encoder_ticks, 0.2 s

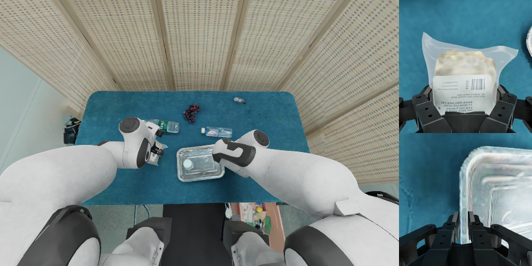R joints 8 14 8 -148 41 158 102, 411 -120 45, -4 28 -96, -14 95 28, 12. L joints 1 8 1 -150 0 158 -20, 431 258 74, -1 0 -100, -40 -92 0, 69. Camera 216 20 891, 38 0 -93, 4 -100 2
2134,2202,2136,367,2520,3844,3213,12,2055,2138,2054,341,2044,3843,1817,69

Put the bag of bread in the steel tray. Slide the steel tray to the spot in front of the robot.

2147,2209,2140,351,2527,3876,3232,4,2051,2129,2061,337,2050,3838,1814,69
